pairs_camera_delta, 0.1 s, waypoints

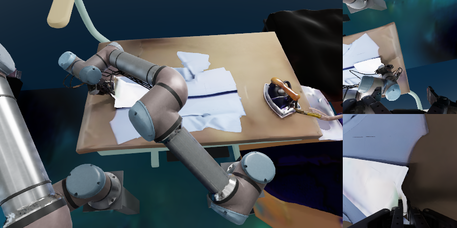R -325 -113 1128, 37 37 85, -89 40 21, 9. L -518 -129 651, 10 0 99, -98 -16 10, 88. Camera 958, -1 -49 -87

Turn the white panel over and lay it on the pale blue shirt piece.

R: position x=-6 y=-4 z=+5 rotation rx=-0.1 ry=-2.0 rz=-3.5 grip=-9 | L: position x=-1 y=+0 z=+0 rotation rx=+0.0 ry=+0.1 rz=+0.0
